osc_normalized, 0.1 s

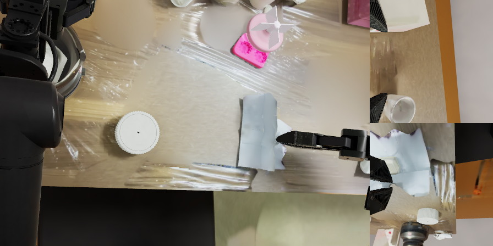R 184 -239 75, 14 80 -58, 10 57 81, 9. L 477 225 166, 79 -14 -59, -17 -99 1, 95. Camera 154 202 851, 8 -28 -96, -3 -96 28

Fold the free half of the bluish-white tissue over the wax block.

[-0.004, -0.012, -0.009, -0.004, 0.001, 0.000, 1.00, 0.000, 0.000, 0.000, 0.000, 0.000, 0.000, -1.00]
